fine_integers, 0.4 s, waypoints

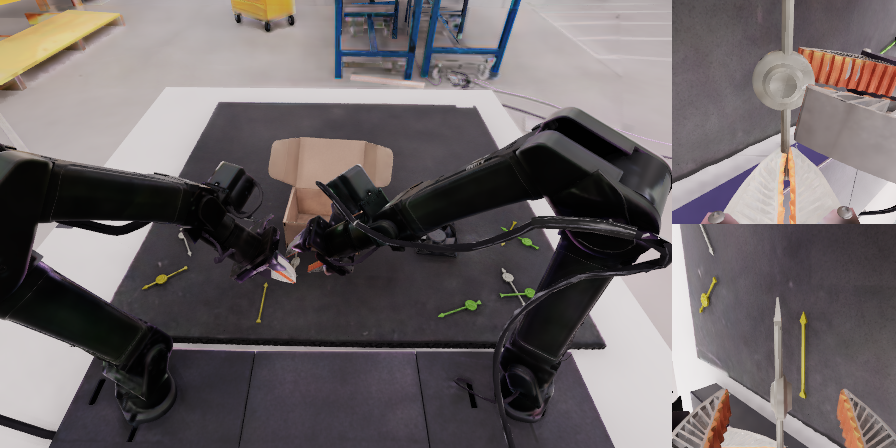R 224 63 109, 18 71 -69, -3 -69 -72, 54. L 187 84 107, -3 -69 -72, -1 -72 69, 2. Camera -220 2 629, 72 0 -69, 0 -100 0
22367,6278,10934,-23308,1229,-1946,5354,18673,8356,10704,23804,-207,-329,181

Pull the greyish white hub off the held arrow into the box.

22703,7168,10256,-23177,1296,-2075,5374,18673,8356,10703,23804,-207,-329,0
